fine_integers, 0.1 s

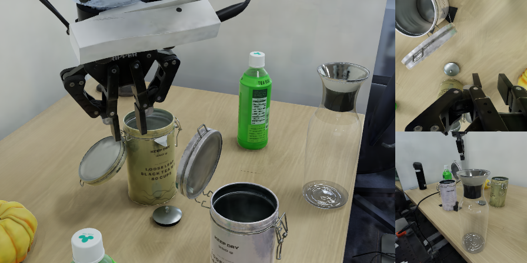R 538 54 257, 2 -13 -99, 76 65 -7, 28. Camera 293 533 542, 27 -83 -48, -95 -31 0
53817,5449,25746,12686,27841,-1701,2750

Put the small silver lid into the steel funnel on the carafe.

56329,2514,23567,15033,26999,-2786,2828
